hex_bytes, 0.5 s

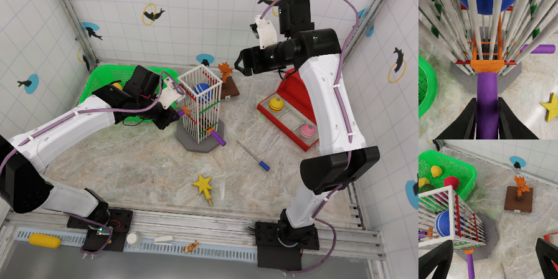R 125 470 548, -45 69 57, 86 16 48, 77. L -97 625 470, 49 78 39, 64 -1 -77, 18. Camera 829, 2 85 52, 100 -2 0

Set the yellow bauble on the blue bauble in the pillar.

6FF9DC9326157CE9D434B8057F17FE800800800FF0
